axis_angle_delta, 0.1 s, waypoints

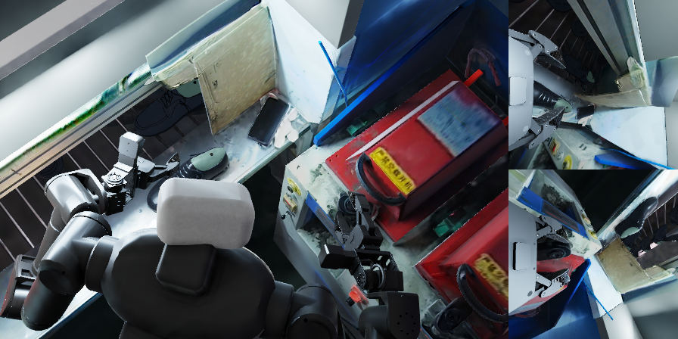R 341 -263 257, 78 41 -48, 58 -17 80, 67. L 373 237 242, 80 -10 -59, -14 -99 -1, 92. Camera -113 -152 1530, 35 10 -93, 26 -96 0

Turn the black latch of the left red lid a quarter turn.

right position: 2.1 0.8 0.2; rotation: -0.24 -0.85 -0.47 0.6; gripper: 6.6
